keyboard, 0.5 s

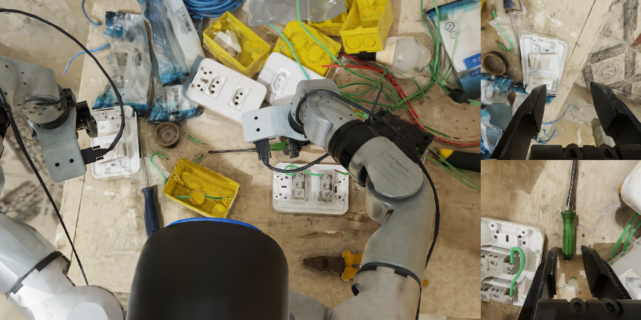R 78 868 301, -18 98 -3, -14 1 99, 27. L -255 790 282, 0 100 -1, -96 0 -28, 50. Camera 883, 0 95 30, 100 0 0

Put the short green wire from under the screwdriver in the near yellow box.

R> d1 r26 w1 L> x1
